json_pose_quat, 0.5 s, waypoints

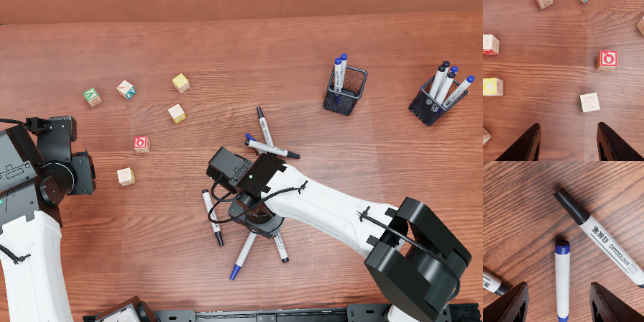R 200 22 71, -7 6 -100, -47 -88 -2, 40. L 295 350 198, 57 5 -82, 4 -100 -3, 36. Camera 29 32 896, 35 2 -94, -3 -100 -3
{"right": {"position": [0.200, 0.022, 0.071], "rotation": [0.019, -0.969, 0.243, 0.041], "gripper": 0.040}, "left": {"position": [0.295, 0.350, 0.198], "rotation": [0.022, -0.955, -0.014, -0.297], "gripper": 0.036}}

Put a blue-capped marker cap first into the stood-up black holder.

{"right": {"position": [0.196, 0.021, 0.060], "rotation": [0.003, -0.968, 0.246, 0.042], "gripper": 0.041}, "left": {"position": [0.296, 0.344, 0.185], "rotation": [0.000, -0.956, 0.003, -0.295]}}
